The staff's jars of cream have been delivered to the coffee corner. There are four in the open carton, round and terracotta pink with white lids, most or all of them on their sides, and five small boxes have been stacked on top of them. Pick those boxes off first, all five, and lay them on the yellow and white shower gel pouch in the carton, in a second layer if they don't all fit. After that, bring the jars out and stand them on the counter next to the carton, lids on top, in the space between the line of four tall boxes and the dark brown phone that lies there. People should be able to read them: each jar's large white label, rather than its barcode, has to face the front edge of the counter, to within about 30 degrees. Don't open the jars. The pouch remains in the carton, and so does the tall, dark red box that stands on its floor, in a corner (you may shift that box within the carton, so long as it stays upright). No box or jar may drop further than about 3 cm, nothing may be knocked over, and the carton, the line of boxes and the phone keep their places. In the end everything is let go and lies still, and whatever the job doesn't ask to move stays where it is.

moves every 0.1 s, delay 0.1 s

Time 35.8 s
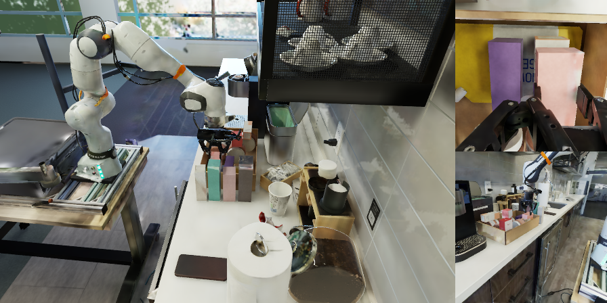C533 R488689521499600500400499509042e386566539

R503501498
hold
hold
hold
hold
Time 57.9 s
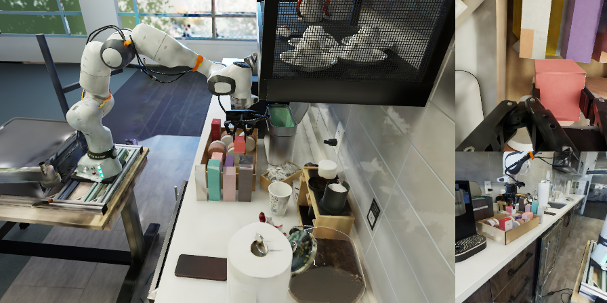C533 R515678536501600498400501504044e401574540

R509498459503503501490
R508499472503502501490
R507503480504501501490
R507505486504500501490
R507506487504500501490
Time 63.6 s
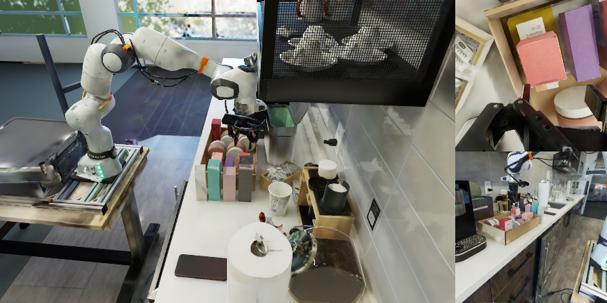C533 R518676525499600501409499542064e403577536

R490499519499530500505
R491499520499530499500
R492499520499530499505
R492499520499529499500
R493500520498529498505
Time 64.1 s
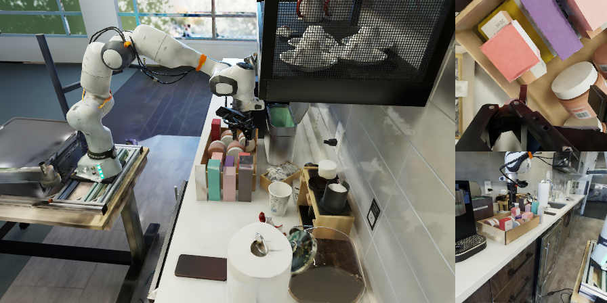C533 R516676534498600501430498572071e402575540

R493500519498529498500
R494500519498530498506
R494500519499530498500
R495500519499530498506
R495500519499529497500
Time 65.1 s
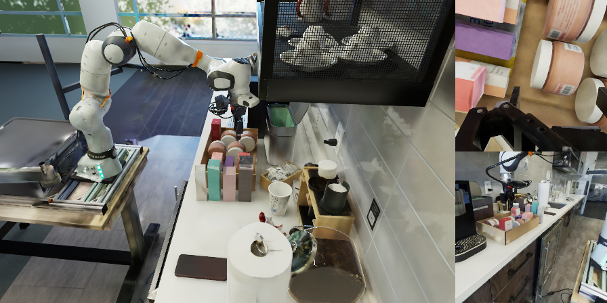C533 R512677550497600501490499600084e399573545

R498505507499516497500
R498504506499512497500
R498505504499509498500
R498506503499507498500
R499508502499506498500
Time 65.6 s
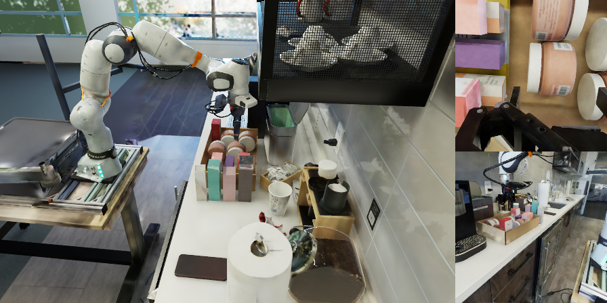C533 R511679552498600501505499600084e399573546

R500509502499505497500
R500508501499504497500
R501506500499503498500
R501503500499502498500
R502502500499502498500
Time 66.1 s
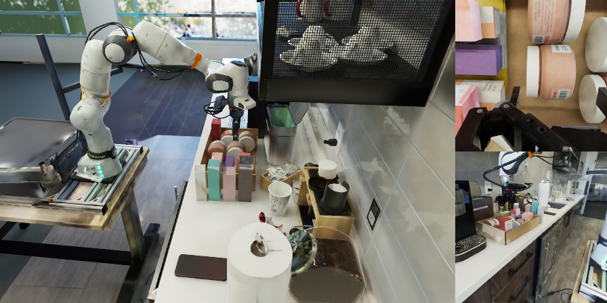C533 R511681553498600501508500600084e399573547

R502502500499502498500
R502502500499502498500
R501502500
hold
hold
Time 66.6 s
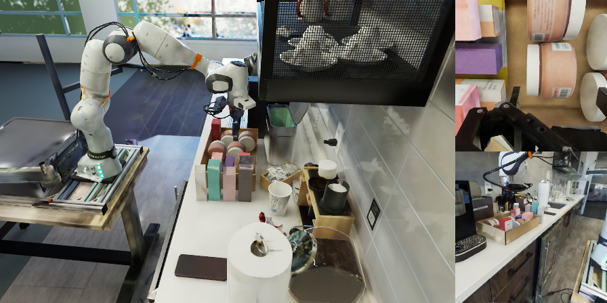C533 R511681553499600500510500600084e399573547

hold
hold
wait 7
R500509500
R500517500
R501531500
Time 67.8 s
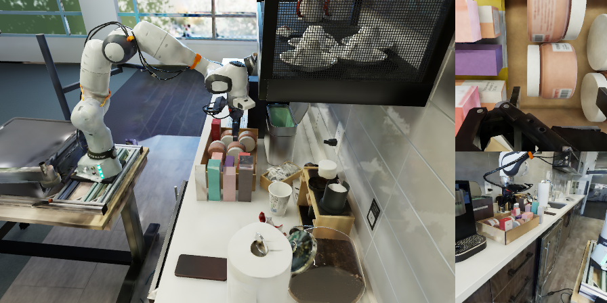C533 R511682553500600500510500599084e399573548

R502542500
R503544500
R504542500
R505529500
R506518500
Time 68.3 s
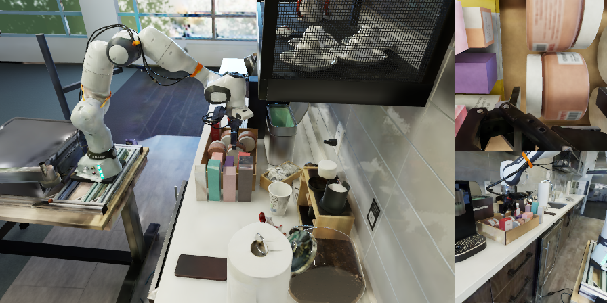C533 R510694553499600500510500599084e402575548

R506510500500500500460
R506507500500500500460
R506506500500500500460
R506506499500500500460
R506506499500500500460
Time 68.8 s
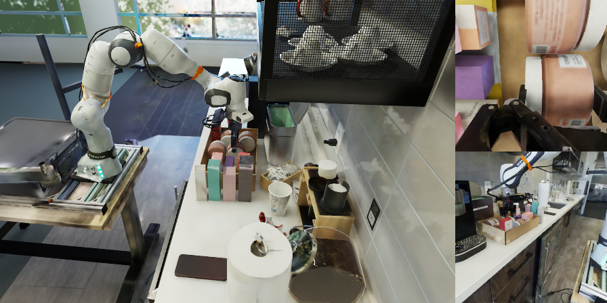C533 R510697553499600500510500599070e404576548

R506506499500500500460
R507498499500500500460
R508489499
R509470497
R509452495499499500490
R500434484497498500490
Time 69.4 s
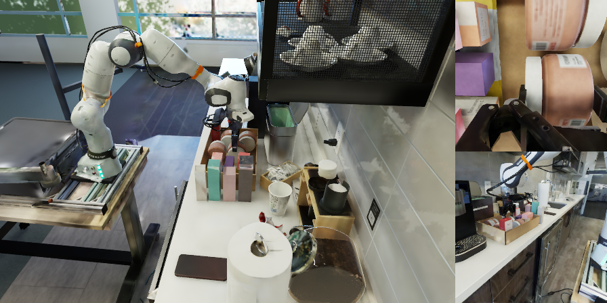C533 R511695553500600500510500599070e402575548

R490424474494496499490
R475427460490494499490
R464434450487492499490
R454444444486491500490
R448450442485491500490
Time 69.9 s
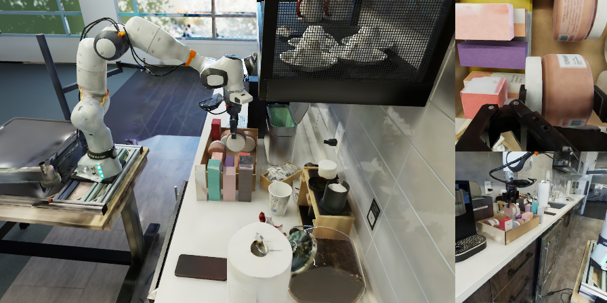C533 R508672542503600492507508599070e391568546

R447452441485490499490
R447452441484490499490
R453458447485491499490
R459463452486491499490
R464468456487492499490
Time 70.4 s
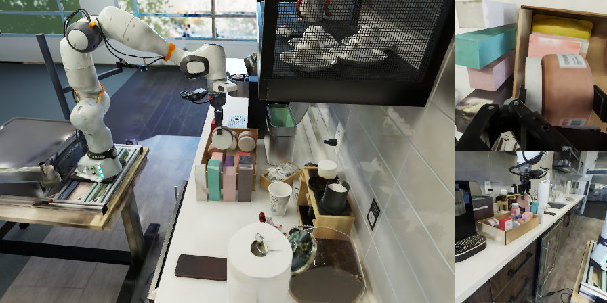C533 R492657522506597475499525597070e372561544

R473476466489493500490
R477478464489493499490
R479478461488492499490
R480477455486491498490
R484479462488492498490
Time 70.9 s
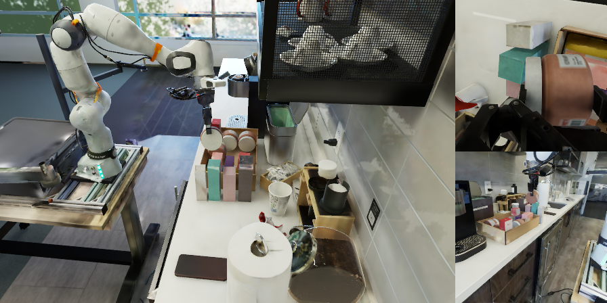C533 R482651509508593464493537593070e361559543

R485482460487491497490
R486483457486491497490
R486484452484490497490
R488486460487491498490
R490489459486491498490
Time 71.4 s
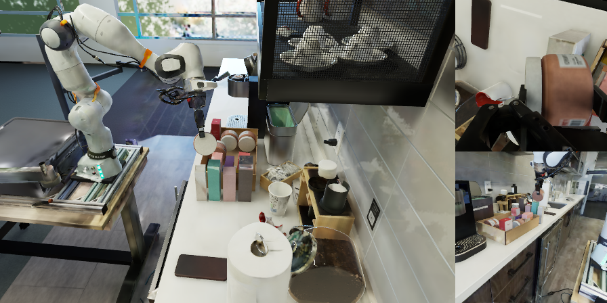C533 R477648495514586452487550586070e354559543

R492491457485491497490
R493494451483490497490
R494494460487492497490
R495497461488494497490
R497499460488494497490
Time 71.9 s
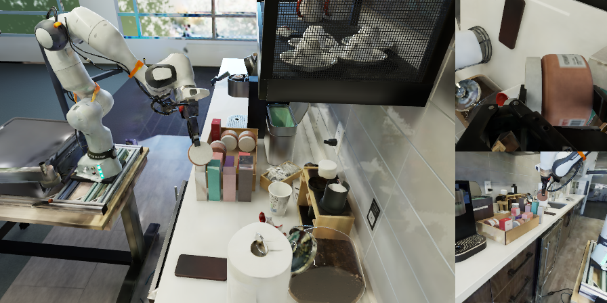C533 R473650480521578441480562576070e351559543

R498502455487494497490
R500502461489495498490
R502507460491496498490
R504511460491496498490
R505515455491496498490
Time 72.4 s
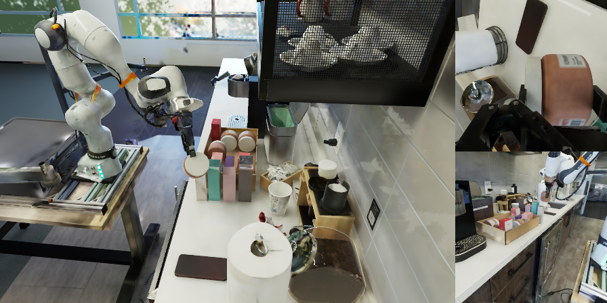C533 R470655467526571434478570567070e353559542

R506512462493497499490
R508514461494498499490
R512514460494498499490
R514517455494497498490
R514513460495498499490
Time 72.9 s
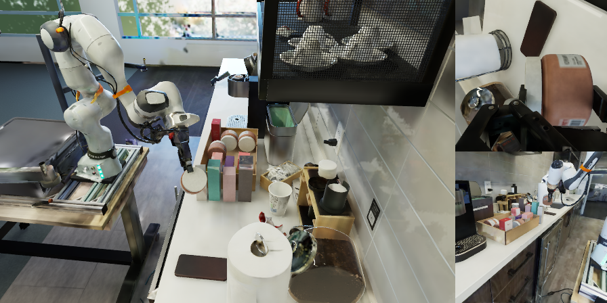C533 R468664457528567432476574563070e361560538

R514516459496498499490
R515518458496498499490
R516521456496498499490
R515517461496498499490
R515520460496498499490
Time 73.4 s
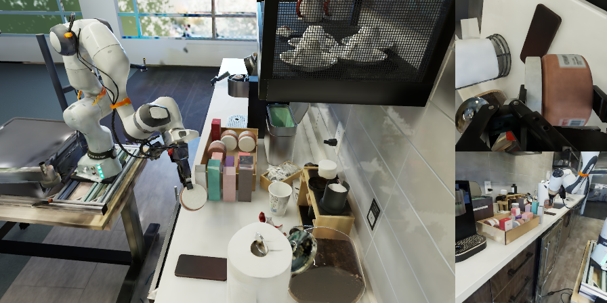C533 R469674446529567431476575562070e372562532

R516522460496498499490
R516525457496498499490
R515520462496498499490
R515520465496498499490
R516518470496497498490
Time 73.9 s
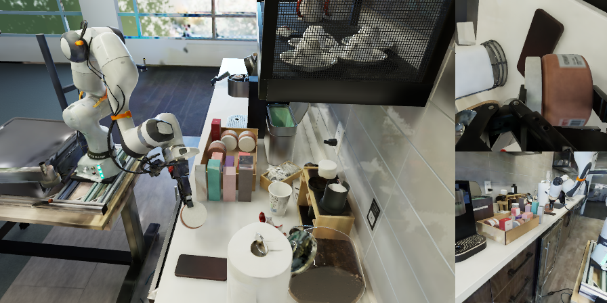C533 R469685436528566430476576561070e383567525

R516516473496497498490
R515513476496497498490
R515510478496497498490
R515504482496497498490
R514502484496497499490
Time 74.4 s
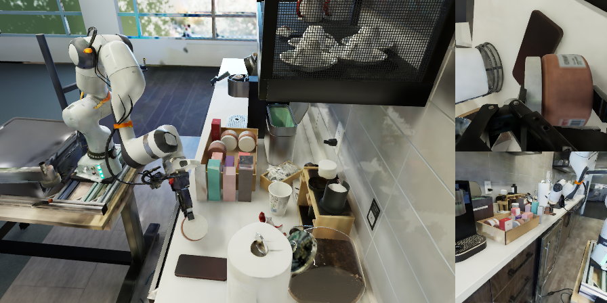C533 R470694431529564429476577559070e390572521

R514500485496497499490
R513500485496497498490
R512501485496498498490
R512501484495498498490
R512500485495498499490
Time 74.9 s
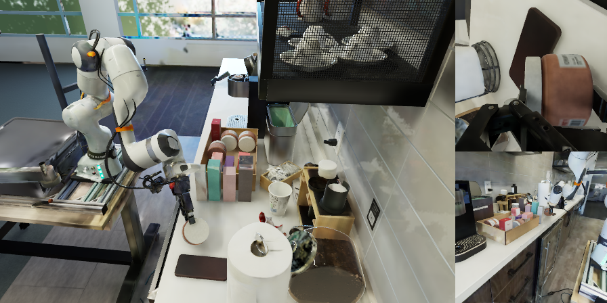C533 R471697430531564429475577559070e392574519

R511500486496498499490
R510500488496498499490
R509500489497499499490
R508500489497499499490
R508500489497499500490
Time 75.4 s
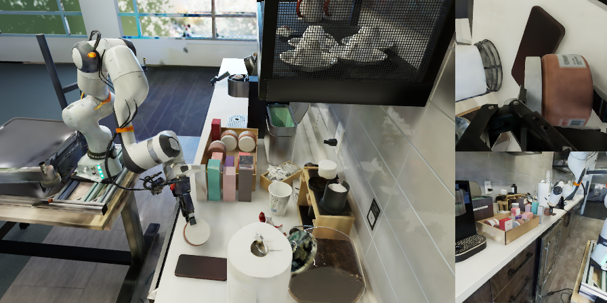C533 R471697429531562429475578557070e393575519

R508500489497499500490
R508500490497499500490
R506500493
R504500496
R503500497
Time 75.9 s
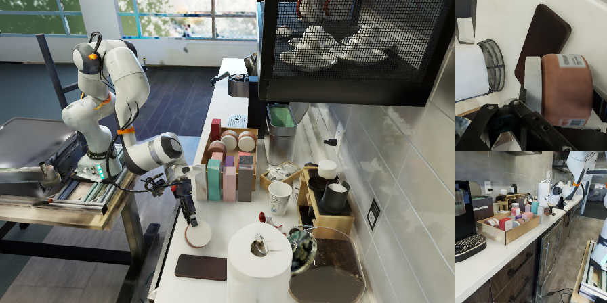C533 R473697427532561427475579556070e394576518

R502500498
R501499498
hold
hold
hold
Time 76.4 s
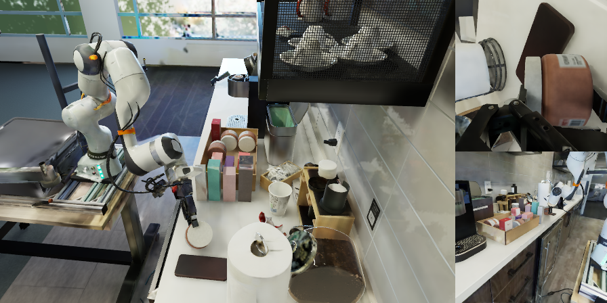C533 R474697426532560427475580555070e394576517

hold
R500499500500500500517
R500499500500500500517
R500499500500500500517
R500500500500500500511
R500500501
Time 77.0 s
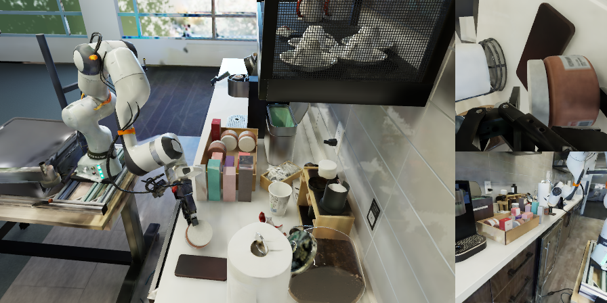C533 R474697426532560427475580555086e394576517

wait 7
R498505503
R497510506
R493511512
R490511517
R487508522
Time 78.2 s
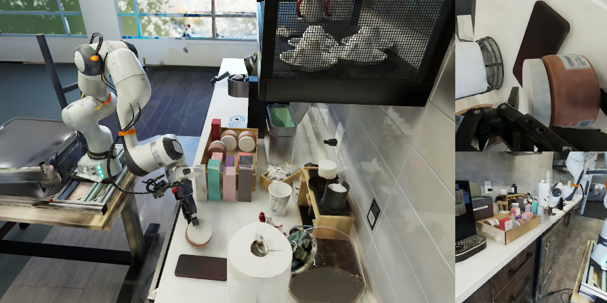C533 R474699428533560427475580555087e395576517

R486503524
R486498523502503499500
R487492520504505498500
R489488514508510498500
R490488510511514498500
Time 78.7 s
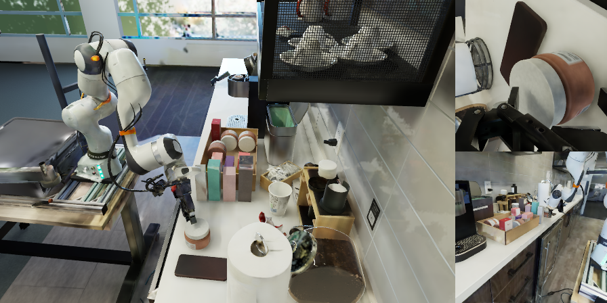C533 R471702433531562428477578558087e394575519

R492489508515516499500
R492489506517517499500
R493489505518517498500
R494489504518517498500
R494490504518517497500
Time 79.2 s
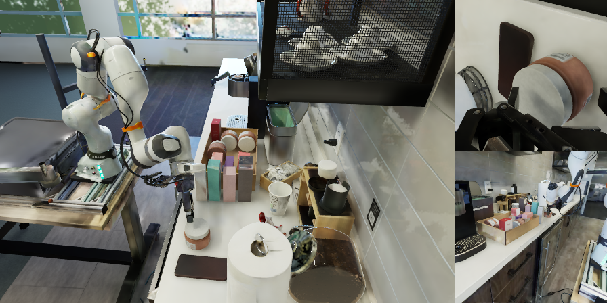C533 R470699434517574435496567574087e391574519

R493490504519517497500
R492490504519518497500
R492490503519518498500
R493489503518518499500
R495488502518518499500
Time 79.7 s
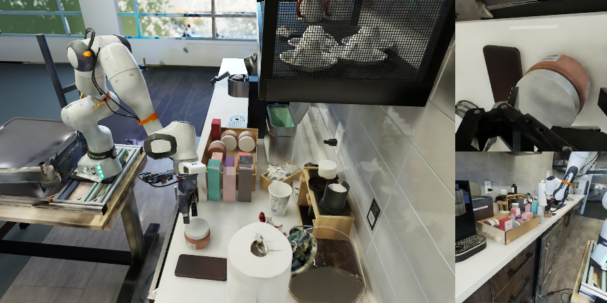C533 R469697434506587451520547586087e389573519

R497488501518518498500
R498489500518518498500
R499489499518518497500
R500490499519518497500
R501492498519518497500
